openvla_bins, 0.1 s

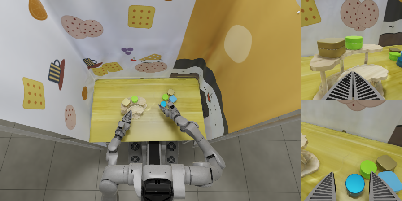R 114 26 1384, -34 -43 84, 89 -42 15, 82. L -173 98 1370, 32 -77 56, 94 31 -12, 0. Camera 1398, 0 -34 -94

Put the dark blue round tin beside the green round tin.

129 129 131 127 128 129 176 128 128 128 128 128 128 0
